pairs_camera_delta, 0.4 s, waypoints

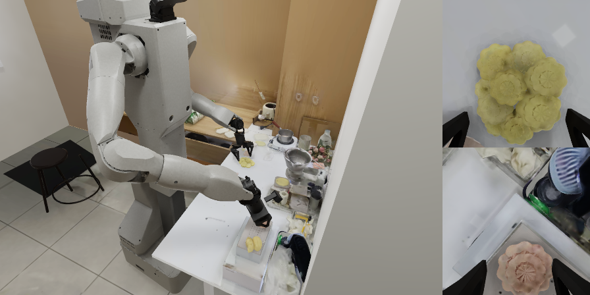R 169 291 1093, 40 68 62, 27 55 -79, 60. L 143 60 1674, 22 95 21, -85 30 -43, 89. Base. Camera 1026, 0 -83 -56

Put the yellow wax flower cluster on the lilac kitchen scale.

R: position x=+0 y=-33 z=-26 rotation rx=+0.0 ry=+0.4 rz=-0.4 grip=+1 | L: position x=+0 y=+0 z=+0 rotation rx=+0.0 ry=+0.0 rz=+0.0 grip=+1 | base forward=+0 left=+0 turn_left=+0.0
